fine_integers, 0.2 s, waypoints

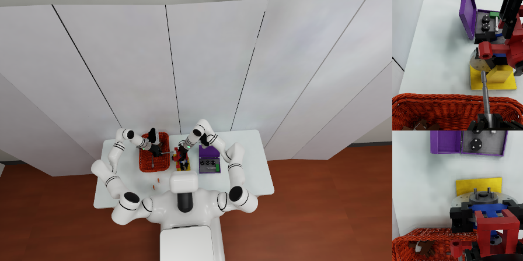R 346 31 215, -2 37 -93, -100 -8 -1, 54. L 394 161 159, 3 -43 -90, -100 -8 0, 16. Camera -178 -34 1420, 50 -3 -87, -7 -100 0
34563,3080,21508,-20983,19257,3988,5391,39392,16150,15893,20626,-19003,4631,1609

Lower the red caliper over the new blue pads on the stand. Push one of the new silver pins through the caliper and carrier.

34500,3033,21126,-21030,19253,3984,1336,39383,16142,15888,20632,-19014,4642,0
